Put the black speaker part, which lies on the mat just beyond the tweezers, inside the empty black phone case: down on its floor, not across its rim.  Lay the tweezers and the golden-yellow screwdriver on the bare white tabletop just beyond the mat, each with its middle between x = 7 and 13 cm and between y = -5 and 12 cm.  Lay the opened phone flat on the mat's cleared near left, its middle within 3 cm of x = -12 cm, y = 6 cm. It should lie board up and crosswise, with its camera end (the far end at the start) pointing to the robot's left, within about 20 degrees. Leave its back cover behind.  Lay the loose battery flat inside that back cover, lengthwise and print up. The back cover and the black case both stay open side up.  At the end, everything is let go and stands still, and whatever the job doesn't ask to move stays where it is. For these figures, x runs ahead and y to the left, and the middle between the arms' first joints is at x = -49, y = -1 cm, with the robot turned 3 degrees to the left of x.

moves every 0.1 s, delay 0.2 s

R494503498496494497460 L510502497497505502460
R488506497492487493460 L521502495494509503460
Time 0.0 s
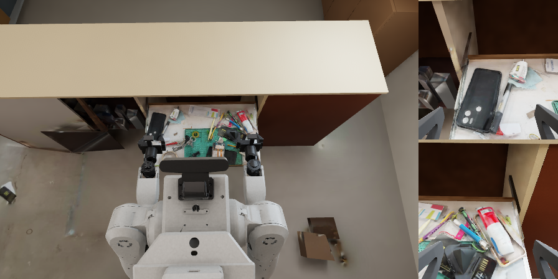C571 R554813364497534594600500503089e554805205 L428814361496537593600503503089e436805202

R488507497490484491460 L528503492492513505463
R489505498490484491470 L529501492492514505484
R489503499491484491486 L529502492492514505500
R489504500492484491500 L529503493492514506500
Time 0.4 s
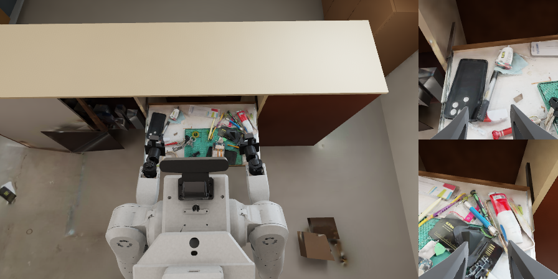C571 R549819361483548586597493523029e567804207 L438818358508548587599507487037e429804203

R490506499491484490500 L530502493492515505500
R490507499491484491500 L529502494492515505500
R492508500491484491500 L527502495493514506500
R494509501491484490500 L528503495493514506500
